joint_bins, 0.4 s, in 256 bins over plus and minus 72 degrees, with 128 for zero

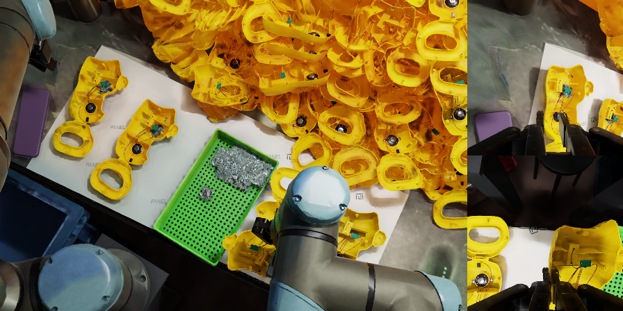R joints 109 -108 137 -116 -88 11, 225 -9 104, -9 2 -100, -16 99 4, 4. L joints 133 -85 117 -117 -110 205, 301 574 130, 18 -31 -93, 29 -89 35, 21. Camera 73 5 998, 27 16 -95, 50 -86 0

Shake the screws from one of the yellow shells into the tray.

103 125 150 112 145 104 0 128 130 130 123 128 128 59
